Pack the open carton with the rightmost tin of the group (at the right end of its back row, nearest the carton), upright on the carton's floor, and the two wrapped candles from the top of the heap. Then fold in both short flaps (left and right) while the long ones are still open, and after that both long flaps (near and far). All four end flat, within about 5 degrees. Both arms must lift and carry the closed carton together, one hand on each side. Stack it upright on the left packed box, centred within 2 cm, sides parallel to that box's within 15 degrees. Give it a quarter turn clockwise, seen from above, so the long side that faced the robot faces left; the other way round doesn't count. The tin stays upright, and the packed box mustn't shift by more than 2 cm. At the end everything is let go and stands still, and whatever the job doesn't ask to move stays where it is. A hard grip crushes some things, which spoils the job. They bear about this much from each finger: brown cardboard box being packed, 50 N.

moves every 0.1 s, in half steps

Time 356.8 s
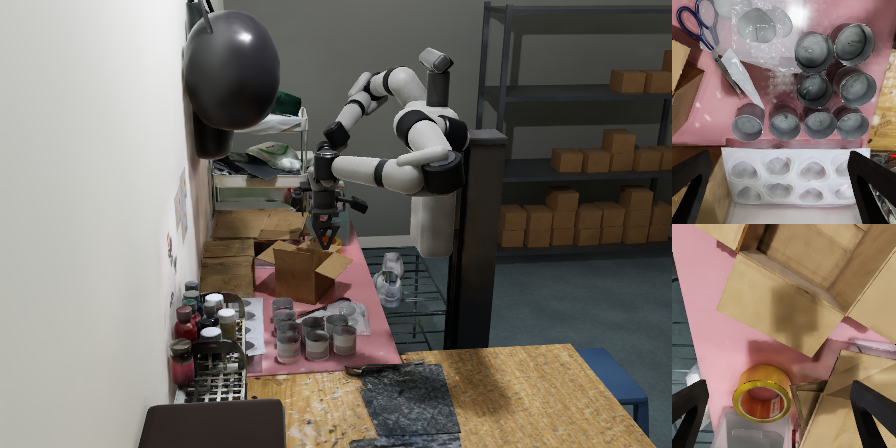C520 R487671747502600500401502488089e532583808 L493659659499600501511501401089e558596603

R499504494498504500465 L494508503502490498485
R495508487496506502465 L485516505502482498485
R494510481494508501478 L481522506502478496492
R497510486496506500500 L488520501500484496500e491496505
R497510486496506500500e487496489 L486518501500482498500e489488505
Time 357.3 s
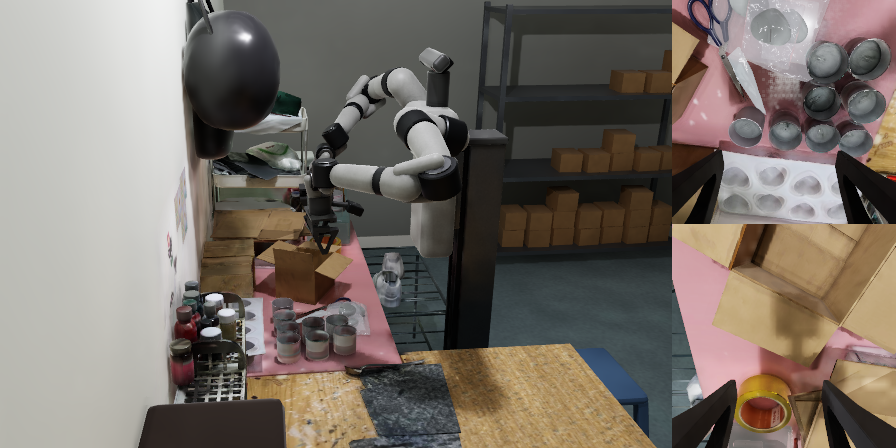C520 R487672744501600497400501493053e531586808 L492664661503600504524503403073e556599604

R496510483494508501500e485494488 L476510502502478502500
R490506483494508503500 L470514499500476502500
R485502486496504504500 L482514502502484498500
R493508487496506502500 L487520505502484496500e489498505
R495512487496508500500 L484522500500480496500e487494505
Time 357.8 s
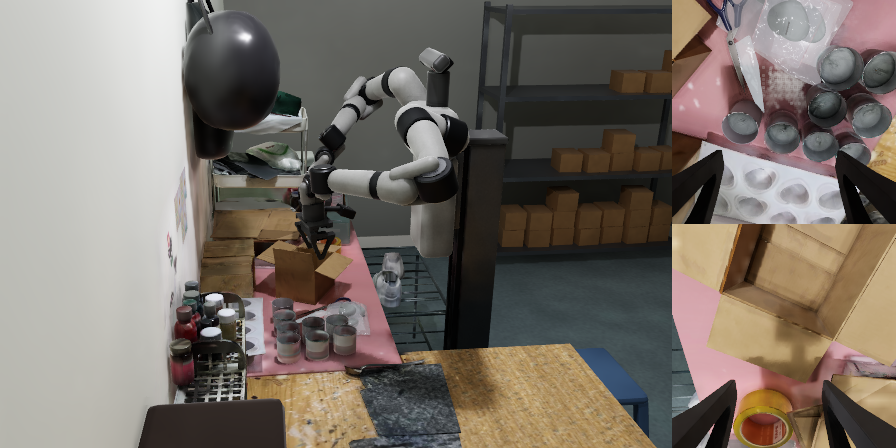C520 R485674741499600493400499498053e528586806 L488668663505600506541504409073e555601605

R496512483494508499500e485506490 L474516503502478500500
R495510487496506500500e487498491 L474506501502482502500
R493506489498506502500 L482514502502484500500
R490504483496508504500 L482520502500480498500e489502505
R492508481494510501500 L481526504502476496500e487502507
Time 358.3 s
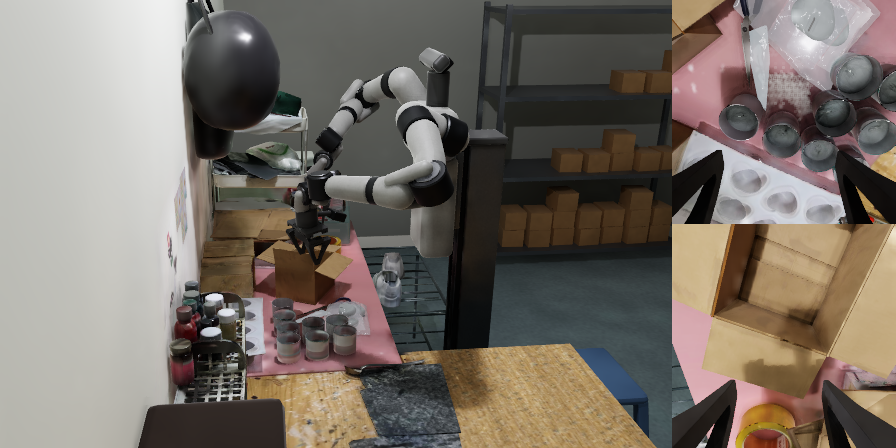C520 R484675737498599489400498504053e525589804 L484673664506599509557505418073e552603606

R499512488496506500500 L482512502502484500500
R499512488496506500500e491504493 L476508502500484502500
R493510487496508502500e489502491 L477516504500480500500
R494510483494508501500 L477520504502476498500
R494504483496504502500 L488518501502484498500
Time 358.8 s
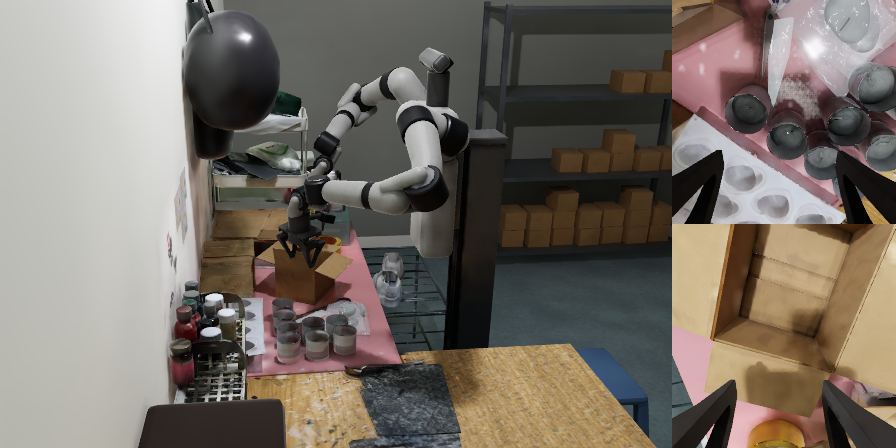C520 R484678734498599486400499509053e524591803 L479675666503599512569506428073e550606608

R491508487496506502500 L488520503502484496500e489502507
R495512485494508499500 L483522504502480496500e485506509
R495514485494510499500 L477520504502476498500
R497510490496508500500 L479510504502484500500
R497512488496506500500e491506491 L483516504502484500500
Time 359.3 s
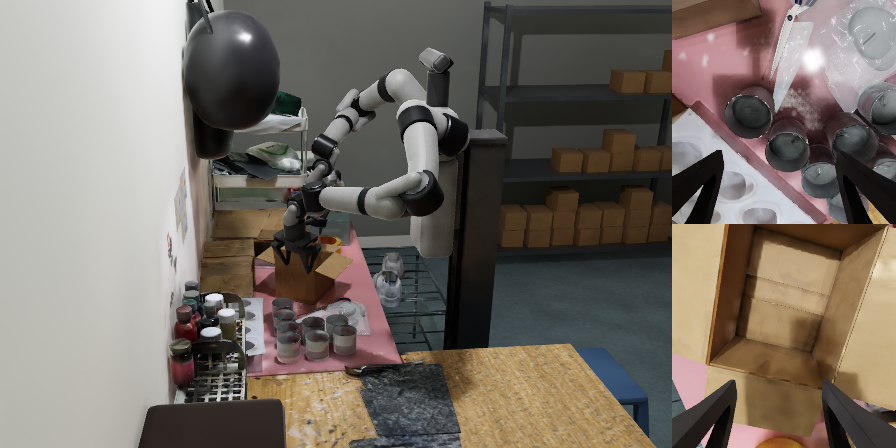C520 R482679730496598481401499515053e522596802 L476681668505599515581505441073e547610610

R495512485496508500500e491506491 L481520504502478498500
R494510483496508502500 L479524506502476498500
R493504485496506502500 L484518502500484498500
R493508487496506502500 L483516504502484498500
R497514488496508500500 L482520502502480498500
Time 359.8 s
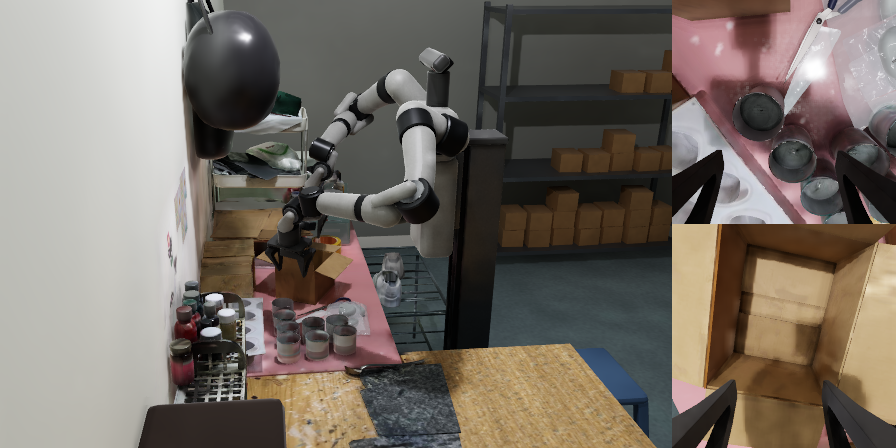C520 R481681726493597478402498520053e521598801 L472685670504598518590505456073e546615612

R496512483494510499500 L481524504502476498500
R497510488496508500500 L486518503502484498500
R497512490496506500500 L483516504502484500500
R495512489496508500500 L482522502502480498500
R493512487496510502500 L481524504502478498500e486516515
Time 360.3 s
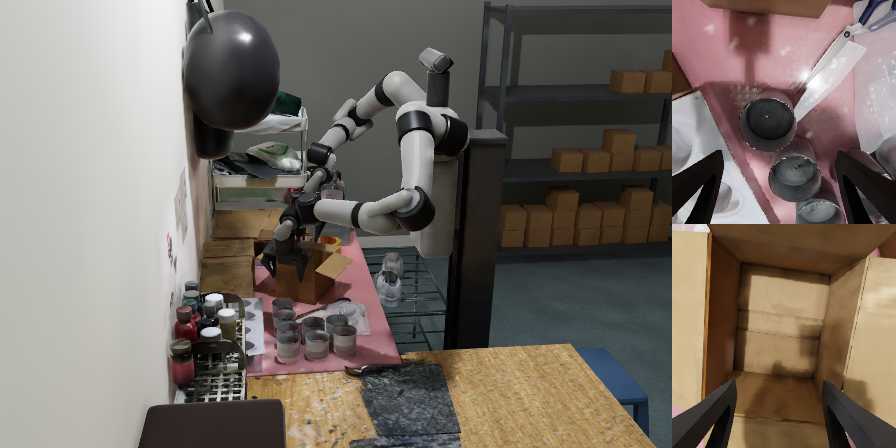C520 R480683723491596474404498526053e520603800 L468690671503598522596503473073e544620615

R497512486496506500500 L486520503500482498500
R501514492496506498500e496506496 L492518503500486498500
R498514496496506500500e498504498 L490518501502486500500
R498512498496506502500 L490522499502486500500
R498510496496506502500 L494522497502486498500
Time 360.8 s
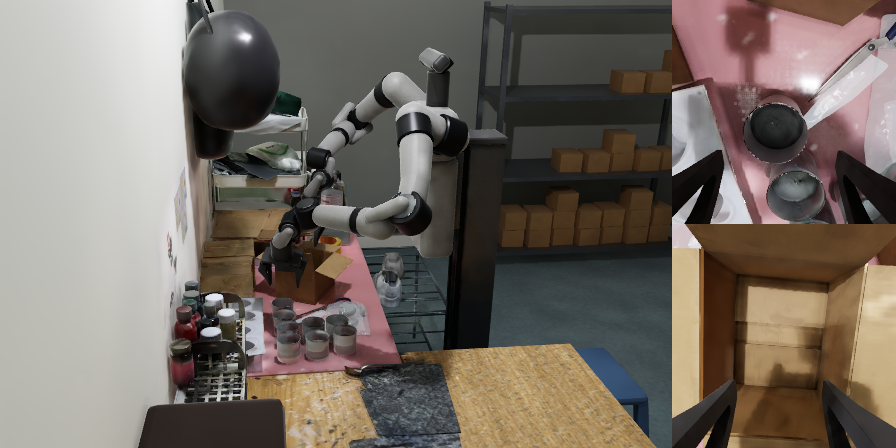C520 R479685721490595472405498530053e520606799 L466695672501597524599502486073e543624618

R500514496498506500500 L494518499500486498500
R498510496 L492514497500488500500
R496508498498504500500 L494512497500492500500
R498508500 L497514494500492500500
R498510502498504500500 L495512493500492500500
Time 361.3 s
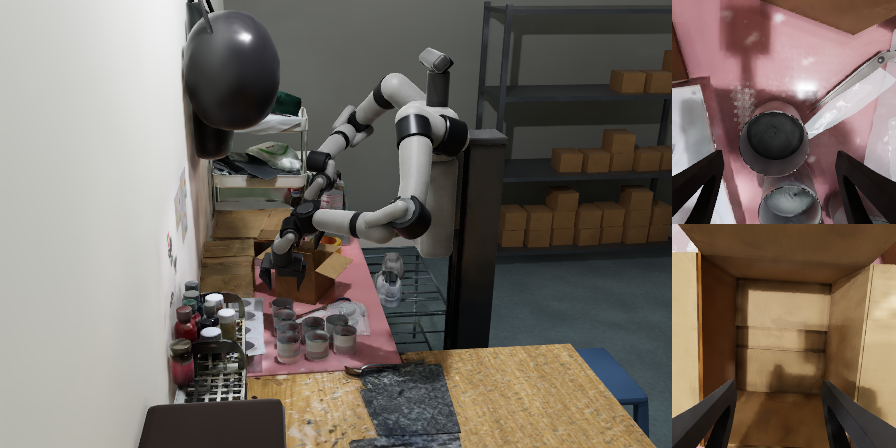C520 R479687720489595471405499532053e520608799 L466699673501597525600501493073e543627619

R498510502 L495510493500492500500
R498510502498504500500 L495508493500494500500
R496508504 L493508493500494500500
R498508504498504500500 L495510493500494500500
R498508502 L495510493500492500500
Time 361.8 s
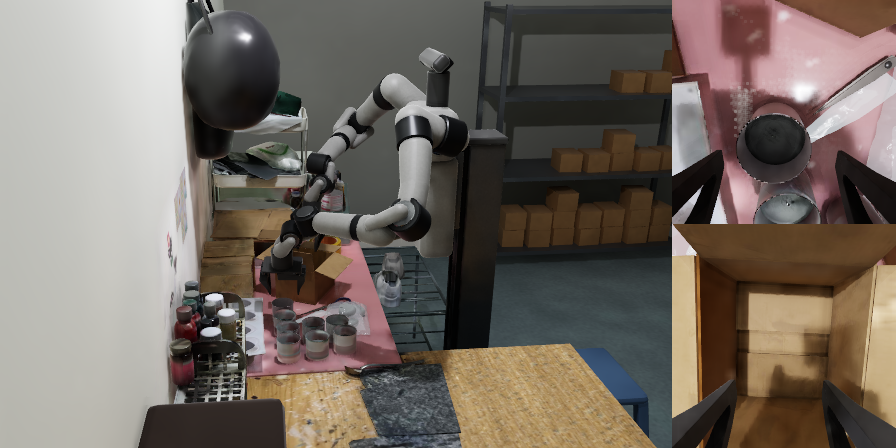C520 R480688720489595470406500533053e520609799 L466701673501597526600500498073e543629620

R498508502498504502500 L497510494500492500500
R496508502 L495508493500494502500
R498508502498504500500 L495508493500494502500
R498506504 L495508493500494500500
R498508504500506500500 L495510493500494500500
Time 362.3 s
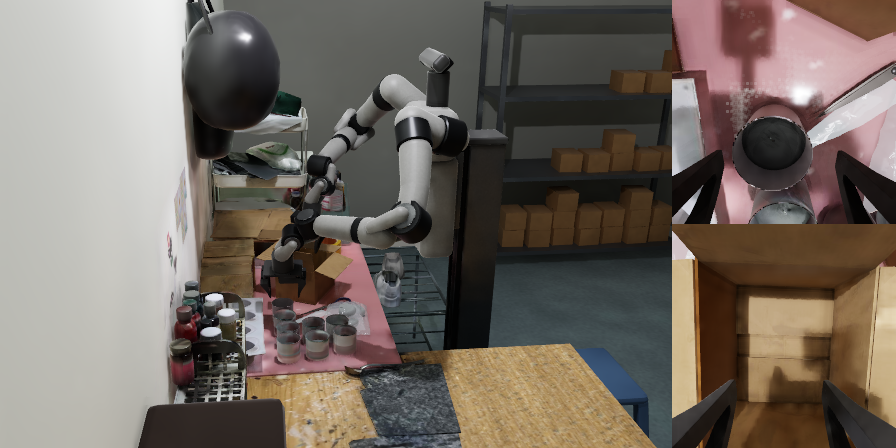C520 R480689719488594468406500535053e521610799 L466704673500596526600500503073e543630621

R498508504 L495508493500494500500
R498506504 L495504493
R498504504 L495500493
R498504504 L495500493
R498504504 L495500493
L495500493
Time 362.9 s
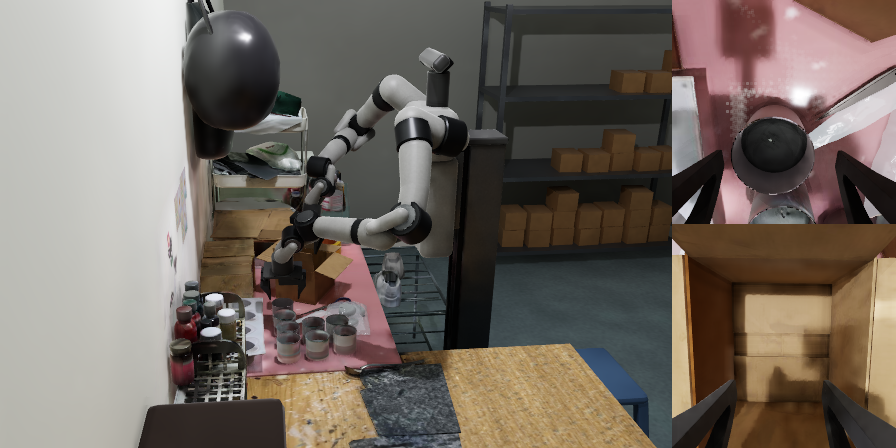C520 R479690720487594469407500536053e521611799 L466705673499596527600499505073e543631621

L497498494
L496498496
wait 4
R500530500
R500558502498500500500
R504568500
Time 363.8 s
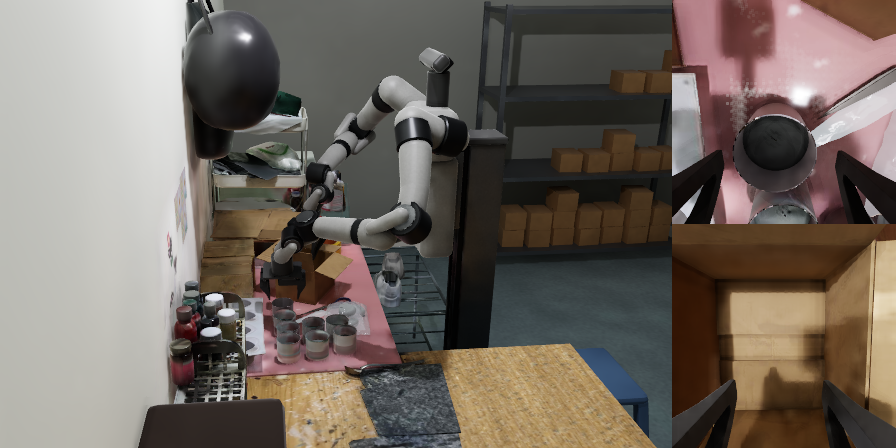C520 R478697722486594469408499538053e522613799 L466705673499596526600499505073e543631621

R513542495
R507530491
R505532492
R504534496
R511530495
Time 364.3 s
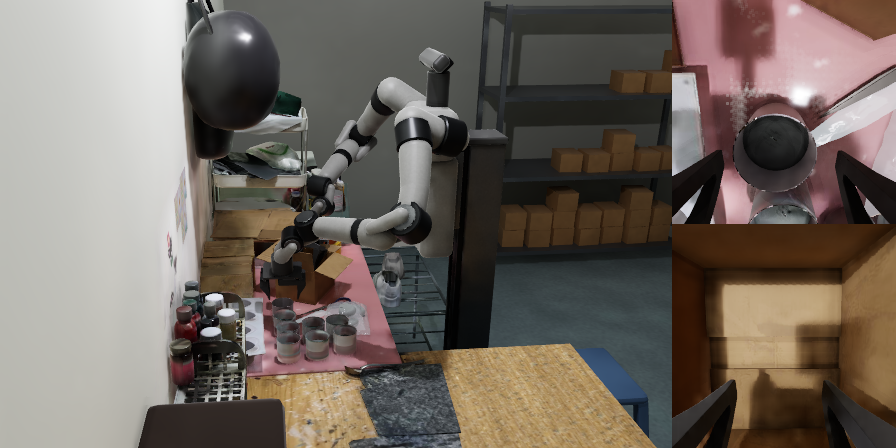C520 R478706721486594469408499538053e522618797 L466705673499596526600499505073e543631621

R505520494
R505516494
R507514495
R507514495
R507514495
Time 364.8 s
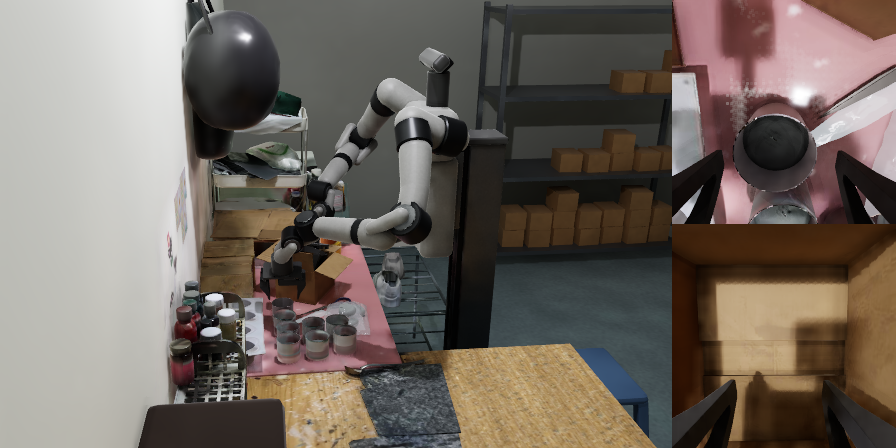C520 R478710721486594469408499538053e522620796 L466705673499596526600499505073e543631621

R506512497
R507512495
R507508495
R507504495
R505502494
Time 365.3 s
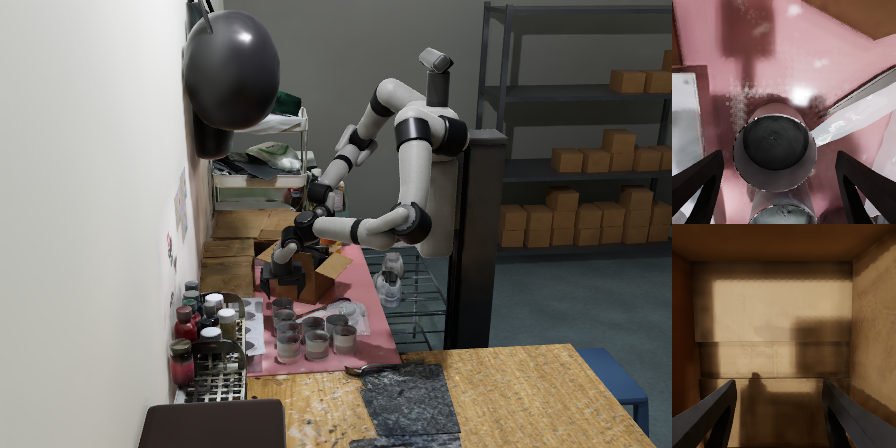C520 R478711721486594469408499538053e522621796 L466705673499596526600499505073e543631621

R505502494
R504502496
R504500496
hold
hold
hold
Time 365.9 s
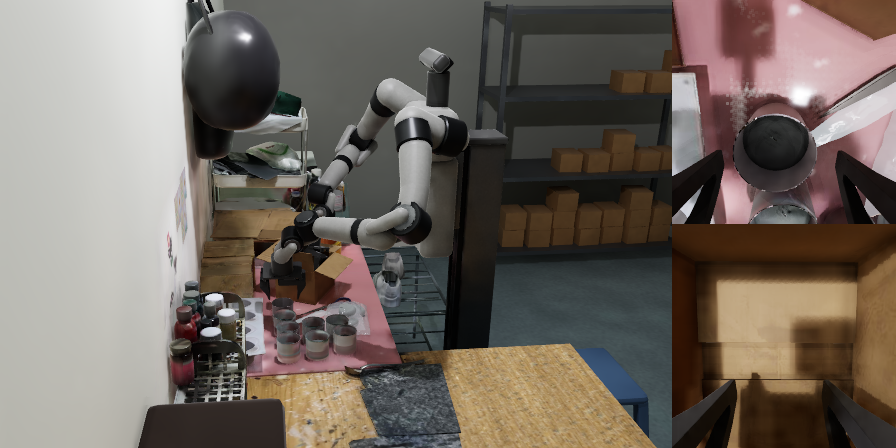C520 R479712721487594468407500537053e522621795 L466705673499596526600499505073e543631621

R500500500500500500526
R500500500500500500526
R500500500500500500516
R500500500500500500506
R500500500500500500506
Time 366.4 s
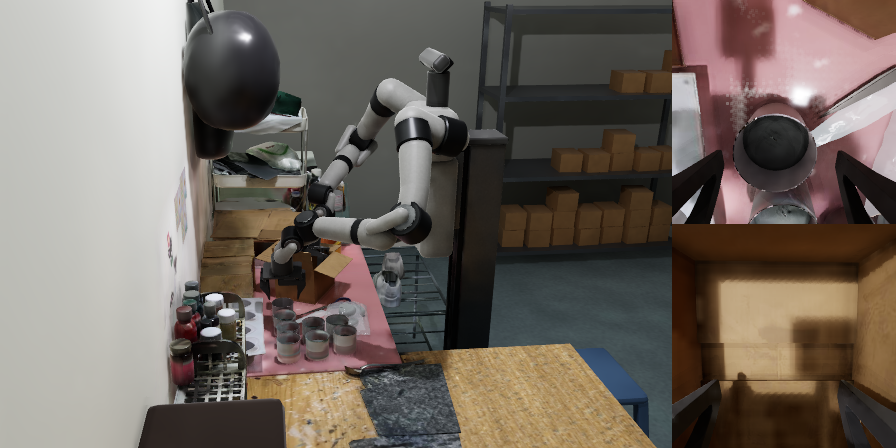C520 R479712721487594468407500537073e522621796 L466705673499596526600499505073e543631621

R500500500500500500506
R507500511500492500506
R514500520500482500506
R518500524500480500506
R517500528500482500506 L498498500500488500500
R519500532502482500506 L496496500498476500500
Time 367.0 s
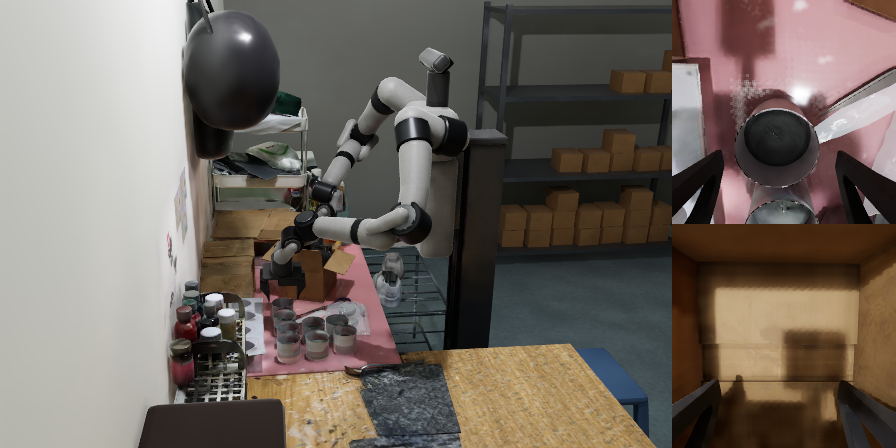C520 R482711722491593465403499524073e523617798 L465705672499597526600499508073e543631621

R519500530502484498506 L496494504500476500500
R513502526502488498506 L499506512502488500500
R510502519502492500506 L499520506
R510502517502494500506 L500524502500496500500
R509502515502494498506 L502522500
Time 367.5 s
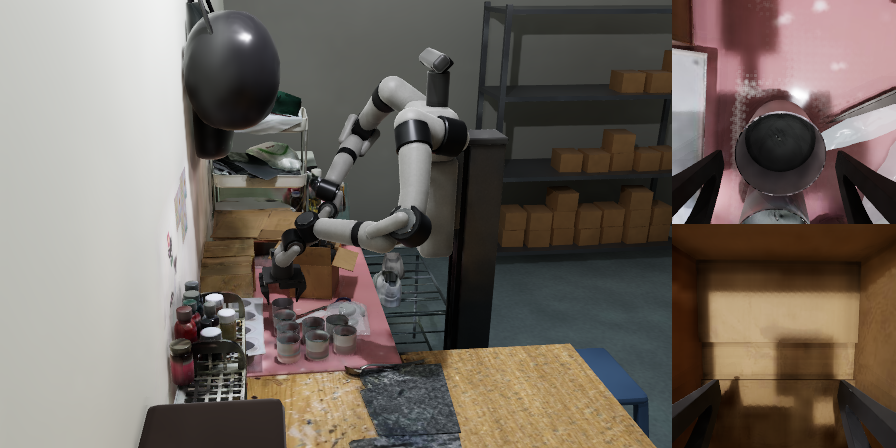C520 R485711725494593464401499513073e524613800 L465707672496597525598499521073e544634623

R511502513502496498506 L500518504
R509502513502496498506 L498516502
R507502515502496498506 L500516504500498502500
R509502513502496498506 L498514504
R509502513502498498506 L500514502
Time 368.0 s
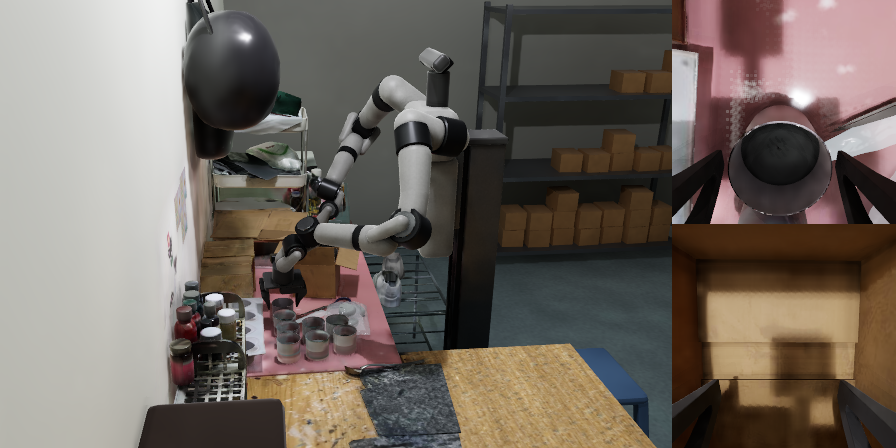C520 R487711726496593464400499509073e524611801 L465711672495597525597500522073e544636624

R507502513502498498506 L500512500
R507502513502498498506 L498508502500500500500
R509502511502496498506 L498504504
R511500511502494498506 L498502504
R513502511502494498506
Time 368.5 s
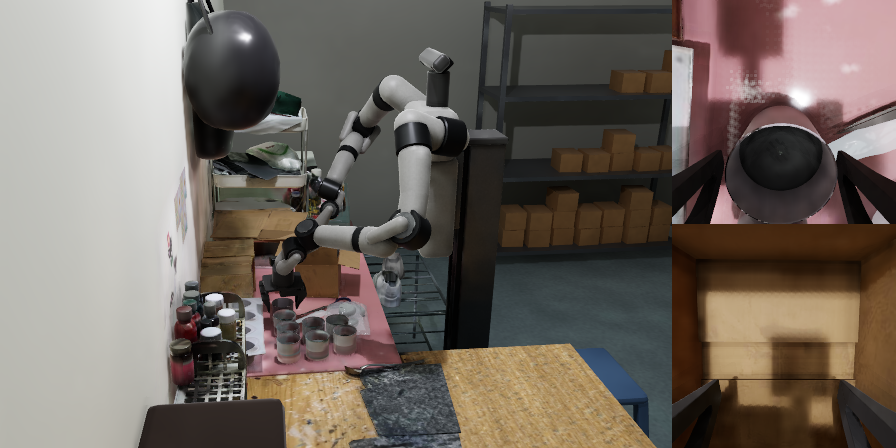C520 R488712727497594465400499505073e524610801 L465713672495597525597499523073e544636625

R511502511502496500506
R511500511500496500506
R513500509500494498506
R513500509502494498506
R513502509502494498506
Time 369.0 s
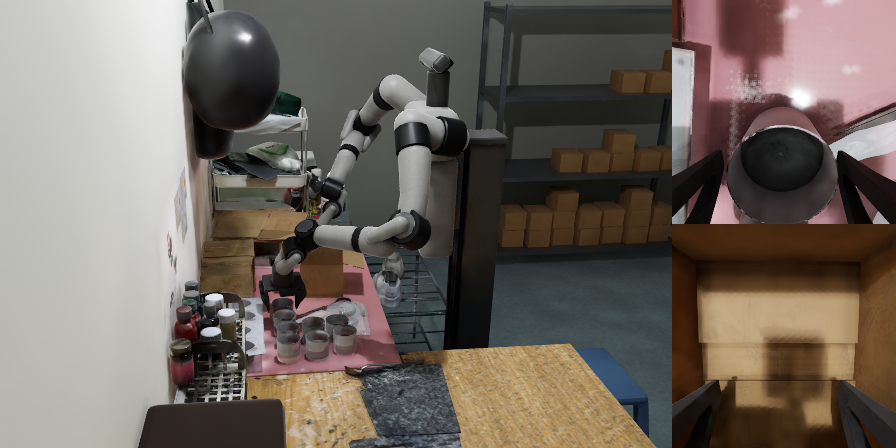C520 R491712728499594465400499500073e525609802 L464713672495597525597500523073e544637625

R511500509500494498506
R509500507500496498506
R505500507500500498506
R503500506502500498506
R503500506502500498506
R504500504500500498506
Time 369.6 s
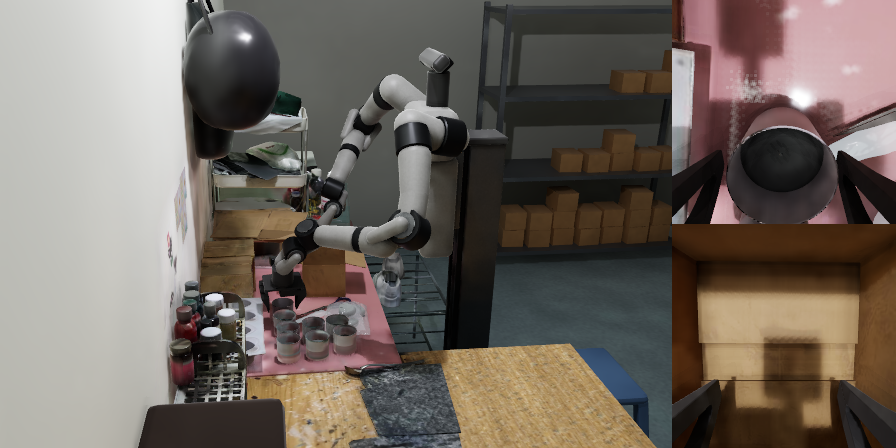C520 R491712728500594465400499497073e525608802 L464713672495597525597500523073e544637625

R506502503500500498506
R504502504500500500506
R502500504500500500506
R500500504500502500506
R498500502500502500506
R498500500500500500506
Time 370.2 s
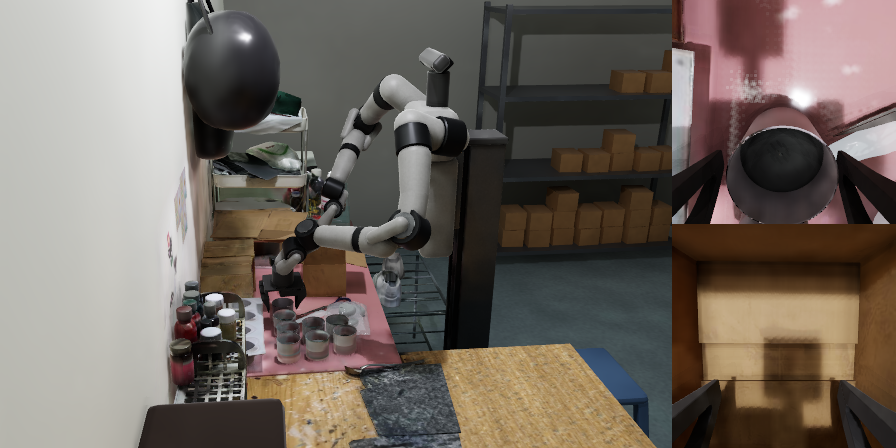C520 R492712729500594465400499497073e525608802 L464713672495597525597500523073e544637625

R498498500500500500494 L500500500500500500494
R500498498500500500494 L500498500500500500494
R500500500500500500488 L500500500500500500488
R498500500500500500488 L500500500500498500488
R498500500500500500488 L500500500500500500488
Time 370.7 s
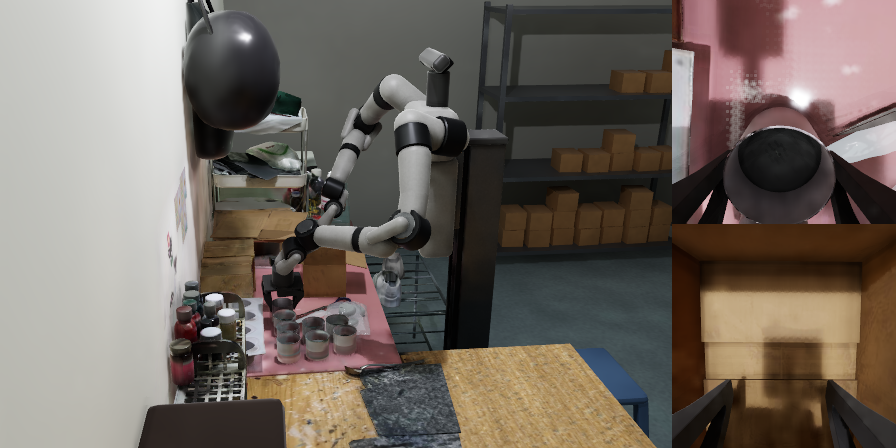C520 R492712729501594465400500497056e525608802 L465713672495597525597499523060e544637625

R498500498500500500492 L500498500500500500488
L500498500500500500494
L500500500500500500494
L500500500500500500494
L500500500500500500504
hold
R500456500 L500476500
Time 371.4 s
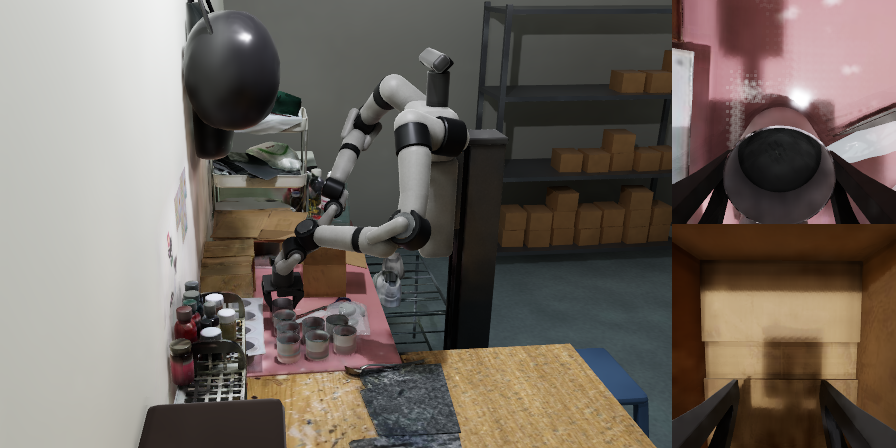C520 R493711729502594465400501497050e526606803 L465712672495597525597500523060e544636625

R500412502 L500452500
R494388519492500503500 L500420502
R493398546485500505500 L500404496
R500416578480502502500 L511400509500504500500
R503424589474502501500 L520406520500506500500
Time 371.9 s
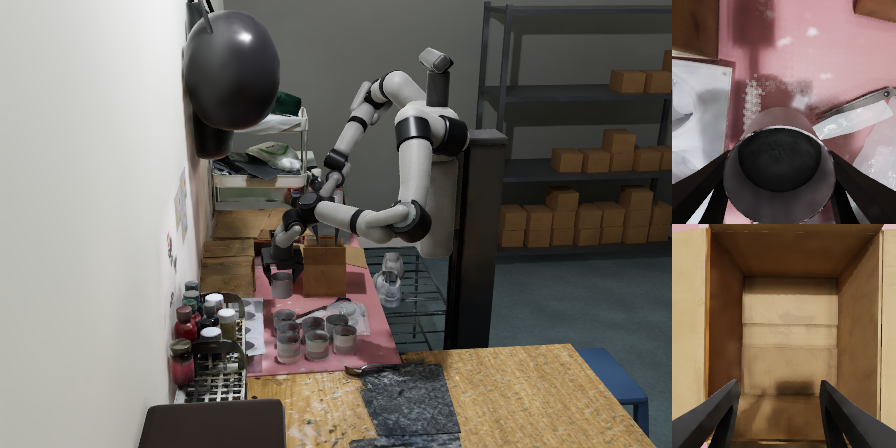C520 R495688737503588453400501496050e536587810 L465691674494596526598501522060e543628620

R506430593472502501500 L536420538498512500500
R504430595472504501500 L551432554498516498500
R504432597472504499500 L554438560500518498500
R506430595472502499500 L549436553500516500500
R506432593472502501500 L549436553498516502500
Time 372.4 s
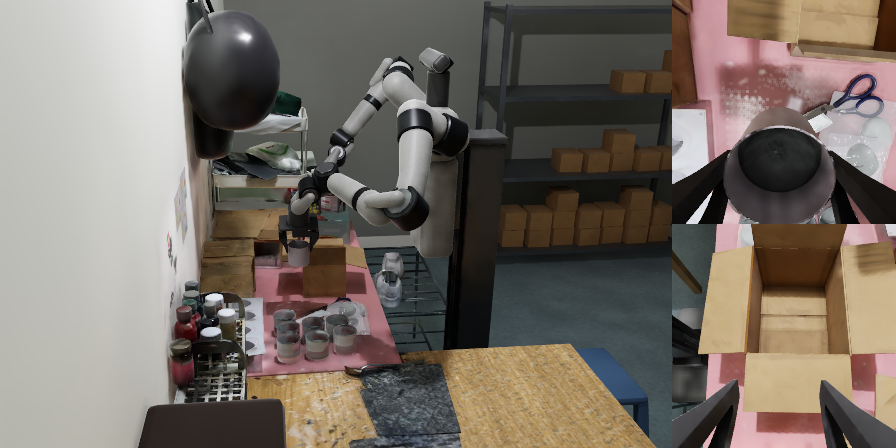C520 R496671756503573432400500496050e551571812 L476676687498596527600500510060e541621617

R509432589472502501500 L553436556498518500500
R508464557486502499500 L529458533500512500500
R504490521 L505482509e492480499
R500500496 Le496488500
R501500494
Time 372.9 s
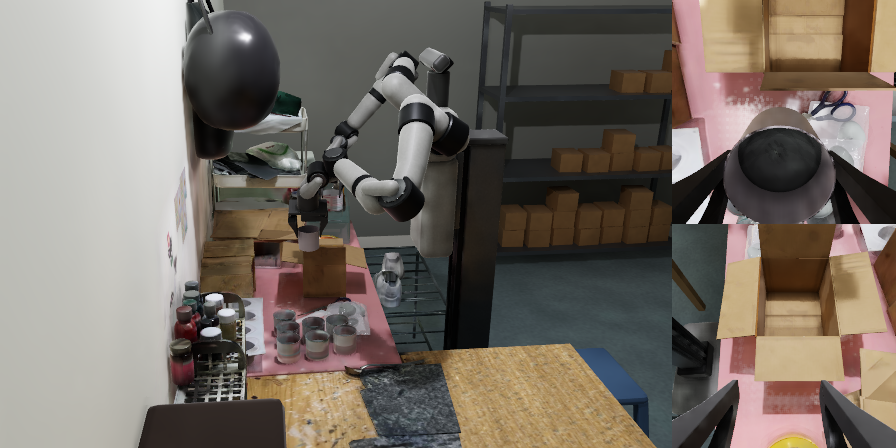C520 R497662768502565424400500498050e555567812 L482667694500596527600499502060e538615617

R500502496
hold
hold
hold
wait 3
L505502513
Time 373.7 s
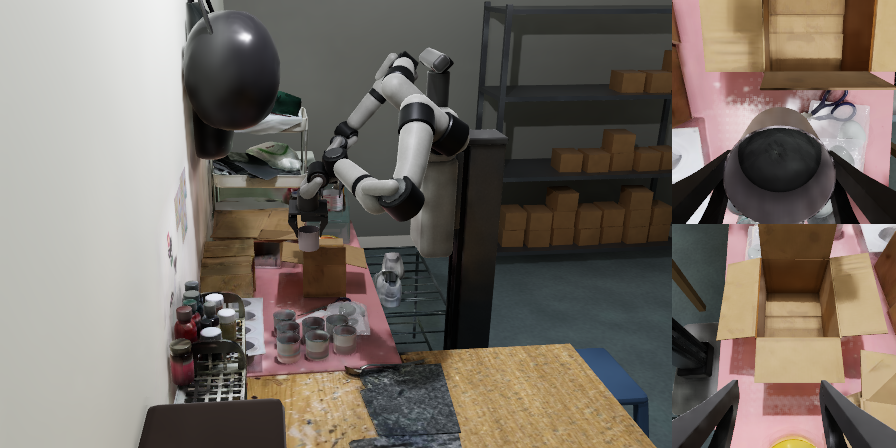C520 R497663768502565424400500497050e555567812 L482668694500596527600500502060e538615617

L508500523
L507498529
L505492533
L507494533500498502500
L507496533
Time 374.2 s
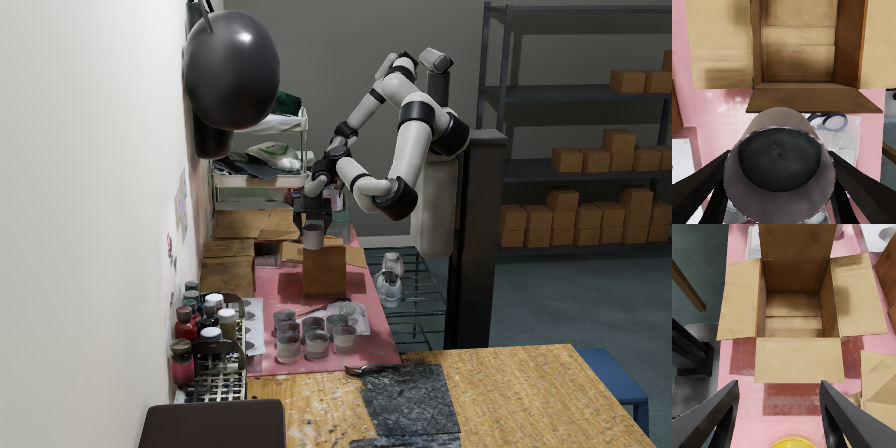C520 R497663768502564424400500497050e555567812 L485668699501597525600499503060e535616620

L505494533e476494518
L502494524e481490512
L505494525
L505496527
L511498533
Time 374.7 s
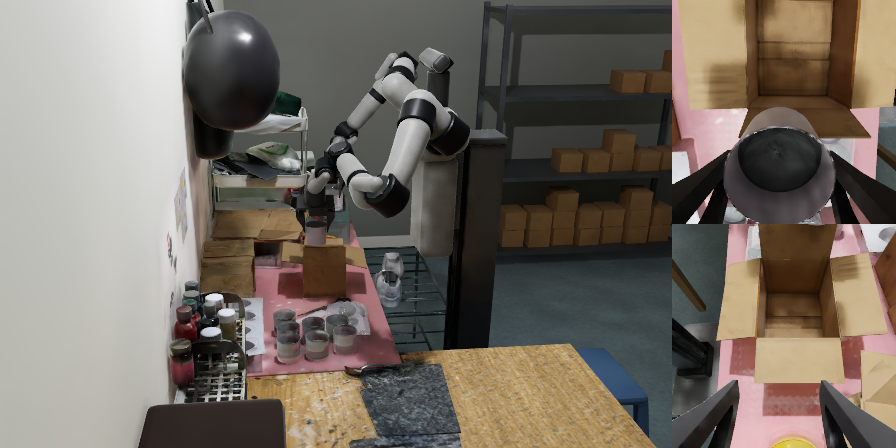C520 R497663768502564424400500497050e555567812 L487668706500597525600499503060e530615624

L506496535
L507496533
L509496533
L509496533
L503496524
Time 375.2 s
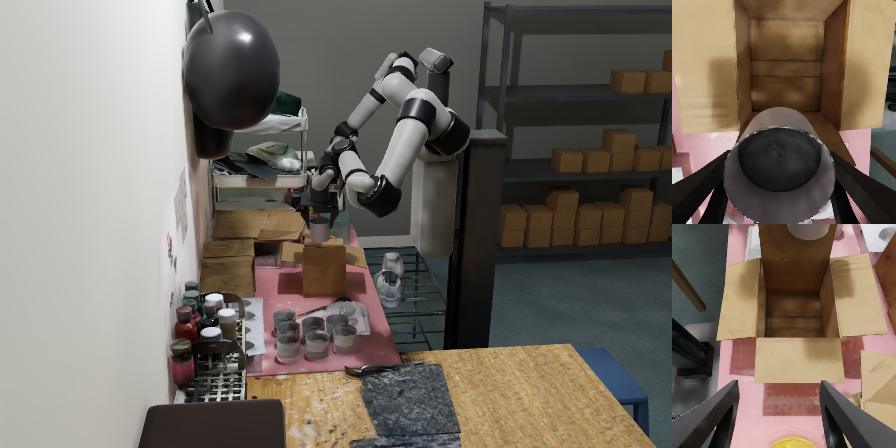C520 R497663768502564424400500497050e555567812 L490668713501597526600499503060e526617630

L502500524
L501506526
L507508533e481504526
L506506535e481504526
L509506531
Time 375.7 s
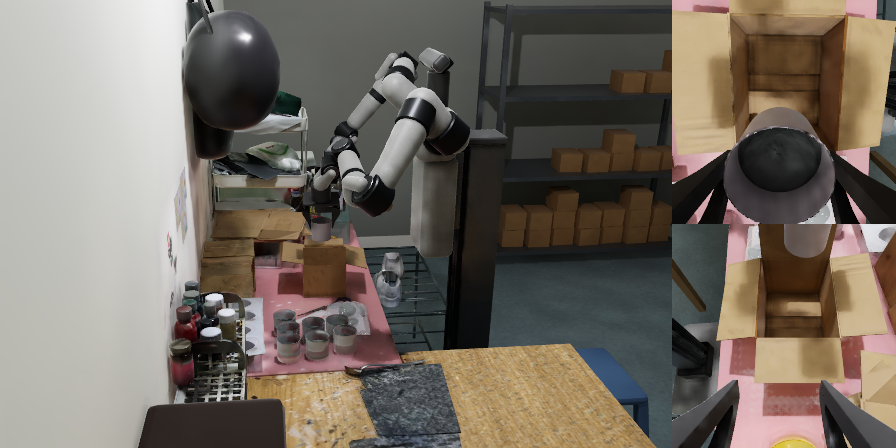C520 R497663768502564424400500497050e555567812 L491670718500597525600499503060e523618634

L507506533500498500500
L509508533
L505504525
L504510521
L500518520
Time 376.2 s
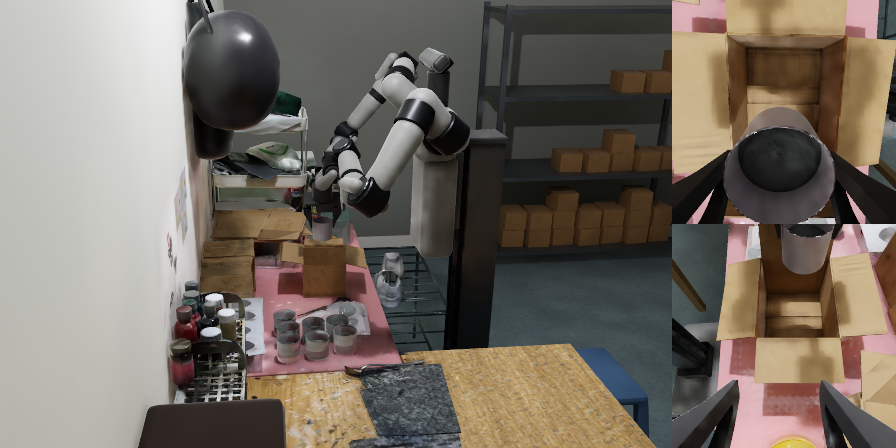C520 R497663768502564424400500497050e555567812 L491672724499597525600500504060e521621640

L503522524
L503520526
L503520526
L505522527
L503520526
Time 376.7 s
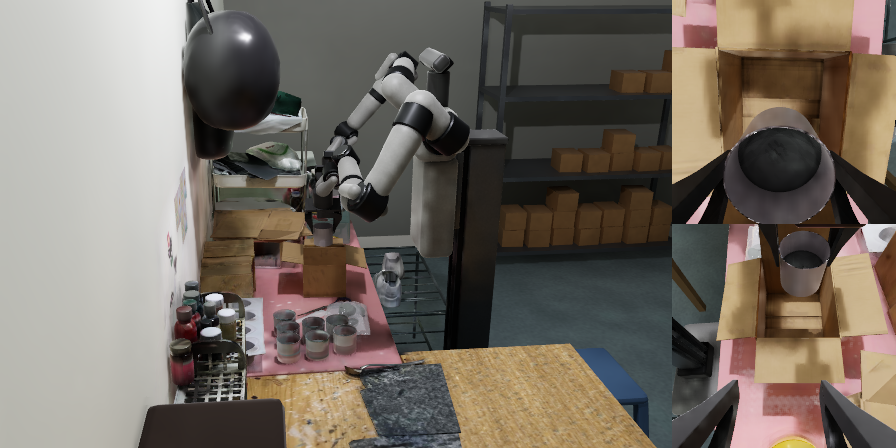C520 R497663768502564424400500497050e555567812 L492678728500597524600499505060e520625644

L502512520
L502514518
L502522518
L504528519
L504526519e501508510
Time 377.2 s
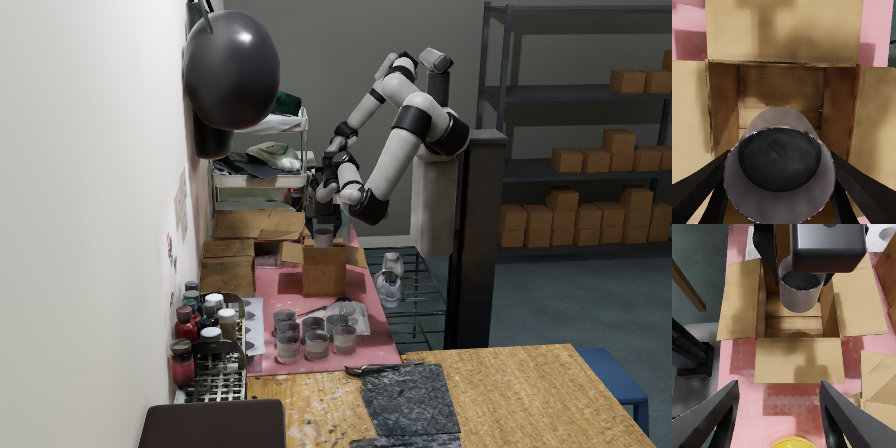C520 R497663768502564424400500497050e555567812 L492684731499597524600499505060e521629647

L502524518e499506512
L504524519
L500522520
L504516517
L503516514
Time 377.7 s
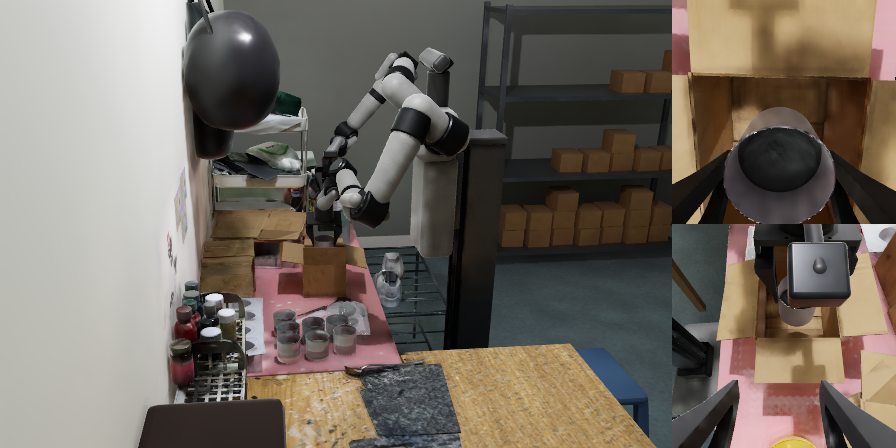C520 R497663768502564424400500497050e555567812 L492690733500597524600499505060e522632649

L499520512
L503528512
L505528513
L505526515
L501526514
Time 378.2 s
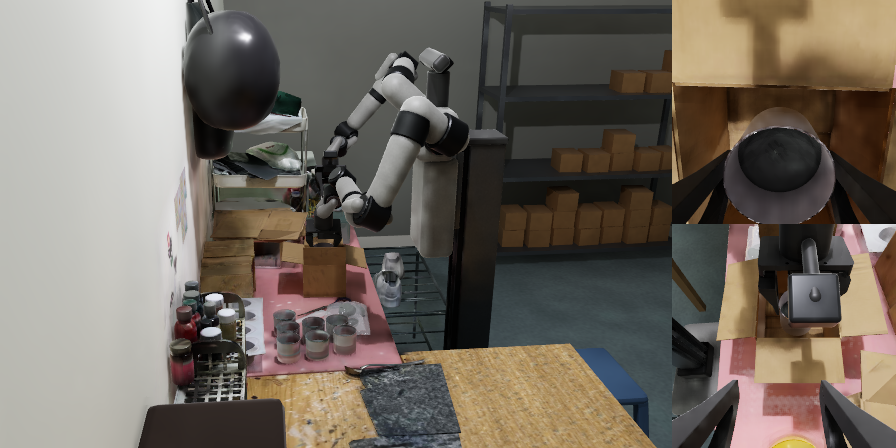C520 R497663768502564424400500497050e555567812 L492696734500597524600499505060e523635651

L501524512
L503518510
L503516510
L503516510
L503516510
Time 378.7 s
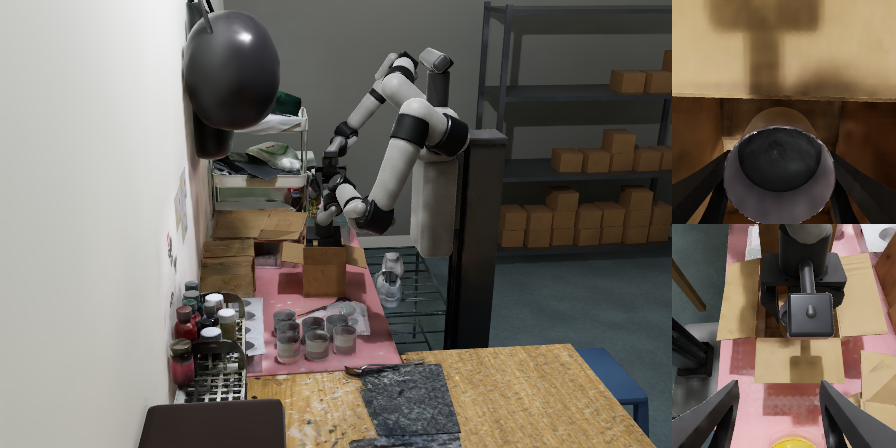C520 R497663768502564424400500497050e555567812 L492703735500597524600499505060e525637652

L501514510
L501512512
L501512510
L501510510
L501508508
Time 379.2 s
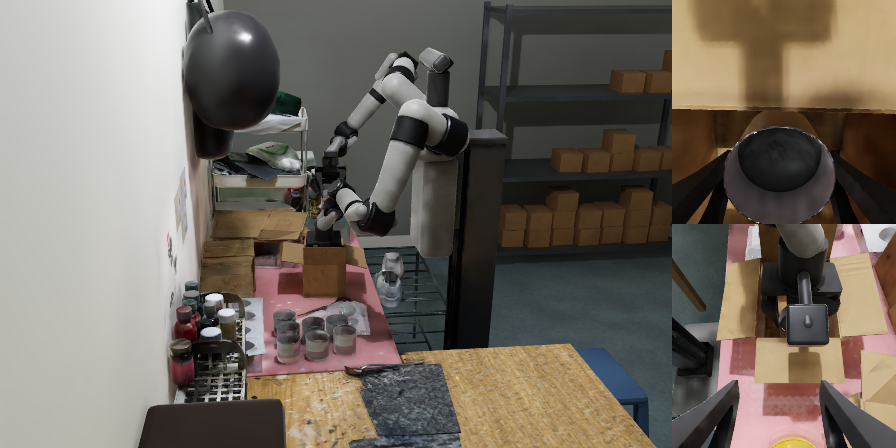C520 R497663768502564424400500497050e555567812 L492706735500597524600499505060e526639653

L499506508e496498504
L499506510e496496504
L501506508
L499502510
L501504510
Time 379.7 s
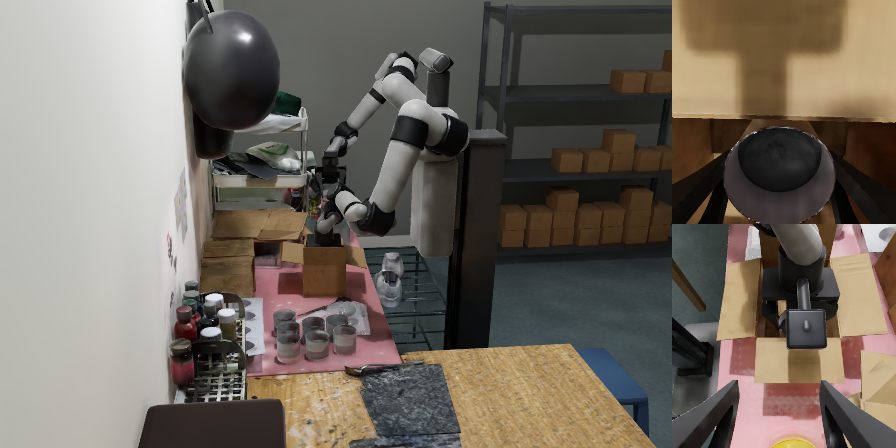C520 R497663768502564424400500497050e555567812 L492709735500597524600499505060e526639653

L501506510
L501506510
L501506510
L501504510
L501504510
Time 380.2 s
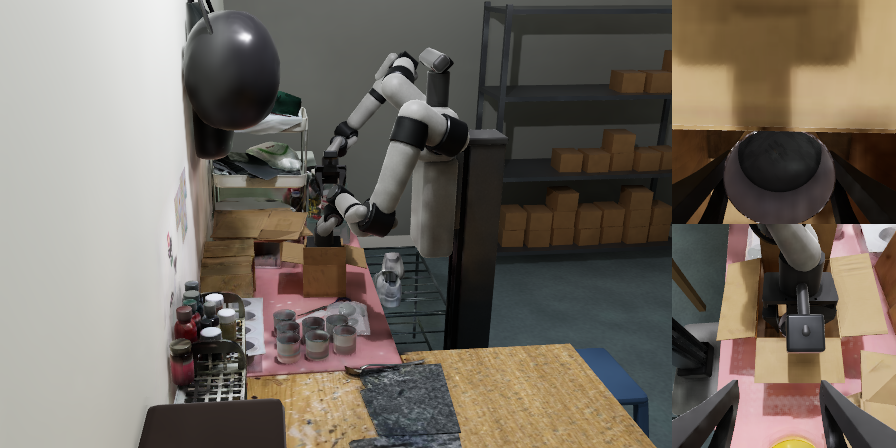C520 R497663768502564424400500497050e555567812 L492711735500597524600499505060e526639654

L499504510
L499500508
L499498508
L499498508
L499498508
L499498508
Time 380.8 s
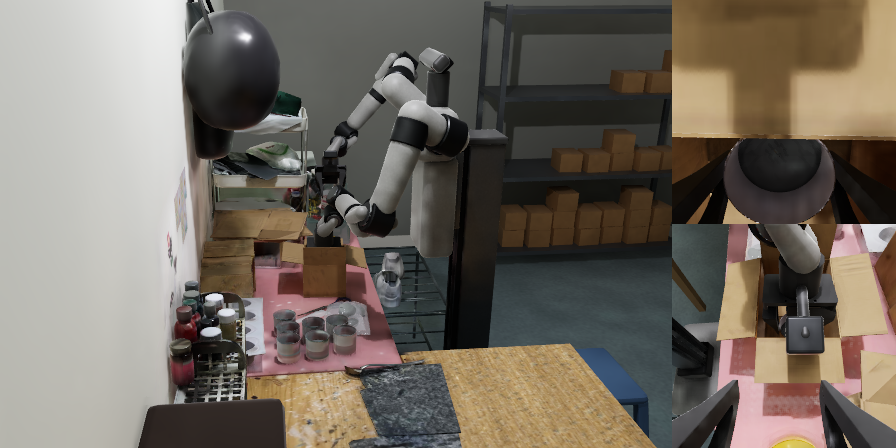C520 R497663768502564424400500497050e555567812 L492711736500597524600499504060e527640654

L501498508
L501498506
L501498506
hold
hold
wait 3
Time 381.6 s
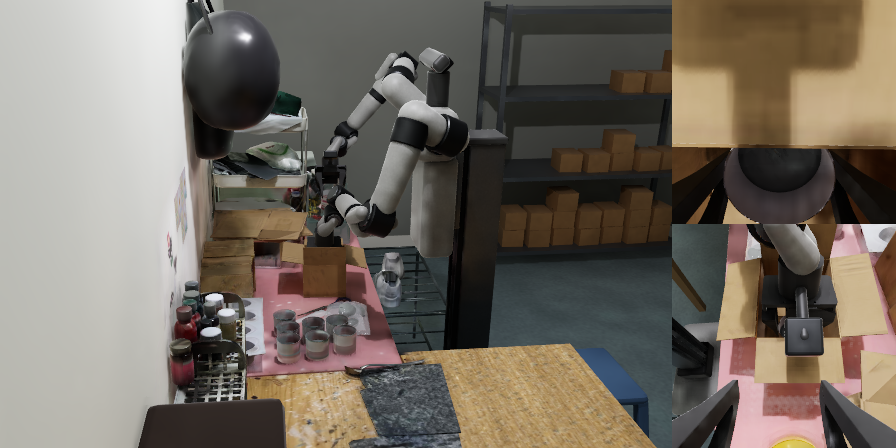C520 R497663768502564424400500497050e555567812 L492711736500597525600499504060e527640654

L500500500500500500514
L500500500500502500506
hold
hold
hold
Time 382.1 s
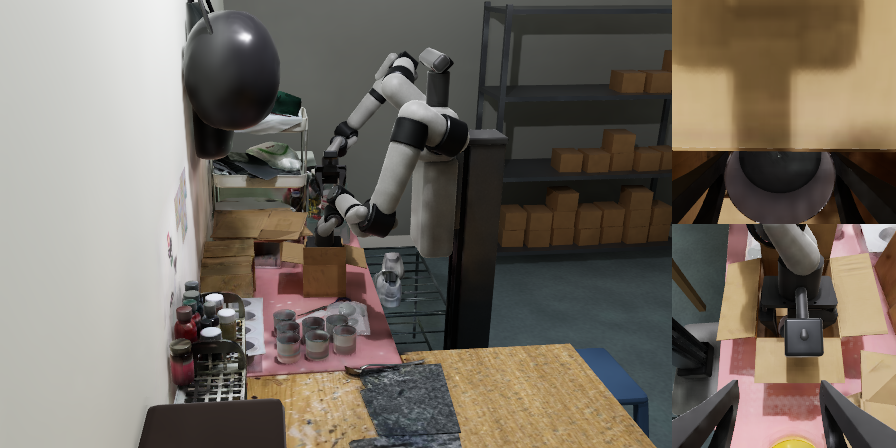C520 R497663768502564424400500497050e555567812 L492711737500597525600499504065e527640654

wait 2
L500468498
L500436496
L501406490
L502398482
L501406454
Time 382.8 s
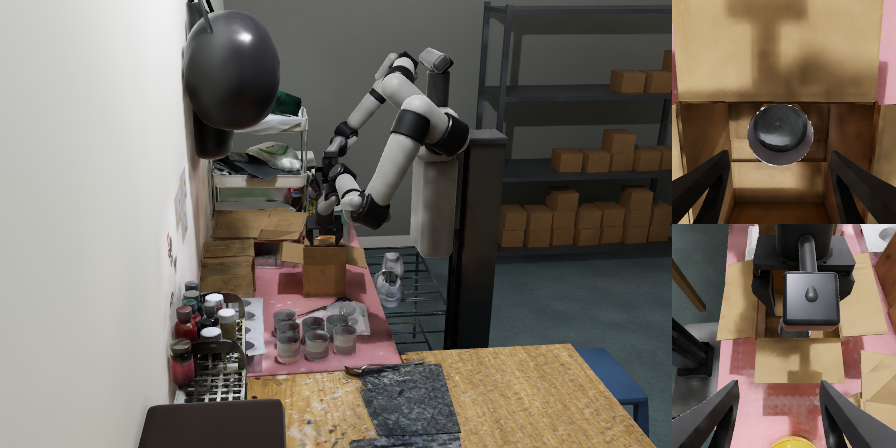C520 R497663768502564424400500497050e555567812 L492694737499596526600500503065e522633651

L501412436
L498446438496496500500
L497476453494496499500
L505492466
L505488468
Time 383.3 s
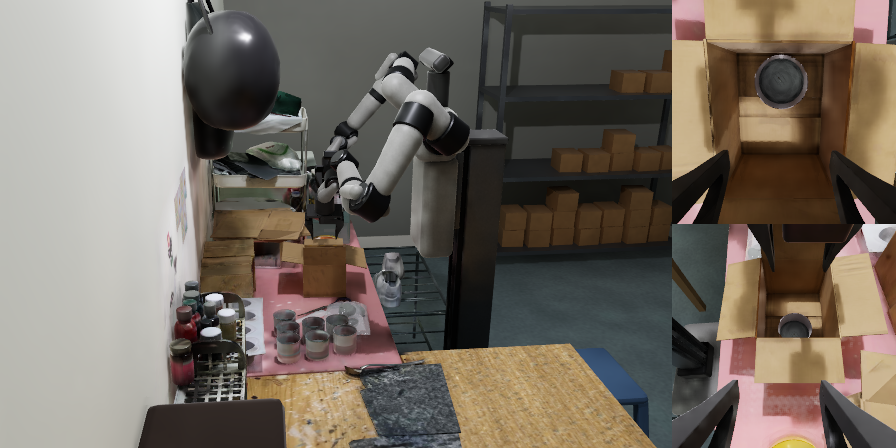C520 R497663768502564424400500497050e555567812 L493681725499597525600500503065e522624641

L503486468
L500486466
L501486468498500500500e503470472
L500488476e500472480
L497488476
